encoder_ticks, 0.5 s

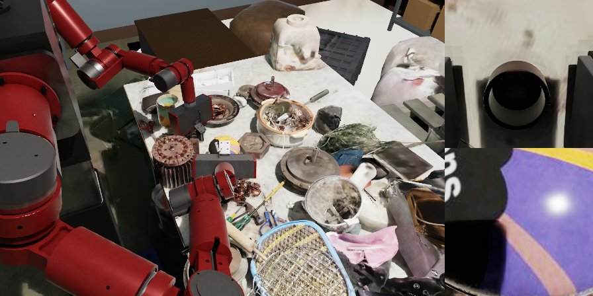R joints 165 -44 -15 114 51 -15 -158, 415 -175 169, 34 76 -55, 91 -41 0, 78. L joints -119 -114 146 -60 -13 89 10, 419 82 22, 3 -10 -99, -94 -35 0, 34. Camera 131 -800 849, 30 67 -68, 91 -41 0
3930,1551,1873,3340,2623,1873,245,78,695,751,3706,1369,1903,3062,2165,34

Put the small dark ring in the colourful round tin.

3930,1551,1873,3340,2623,1873,245,75,697,749,3705,1378,1905,3054,2171,12
